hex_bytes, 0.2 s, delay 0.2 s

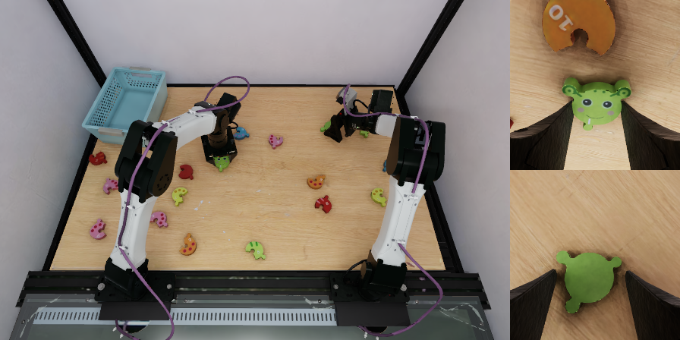R 280 830 667, -66 50 56, 65 0 76, 74. L -109 833 524, -6 97 24, 97 0 26, 49. Camera 849, 0 86 50, 100 0 0

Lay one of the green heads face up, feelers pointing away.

80080080080080080038C8087FB7FC7F68037FE8D6
